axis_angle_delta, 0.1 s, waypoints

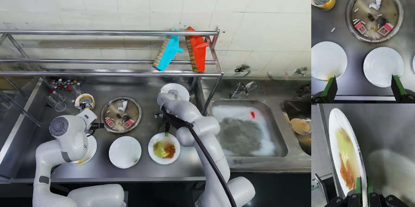R 472 -59 10, -77 17 -61, 61 -9 -79, 10. L 346 370 395, 46 0 -89, 4 -100 3, 88. Camera -97 35 1250, 57 -1 -82, -1 -100 0

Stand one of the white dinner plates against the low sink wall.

right position: 0.2 0.1 4.9; rotation: 0.15 -0.65 -0.75 0.5; gripper: 0.0
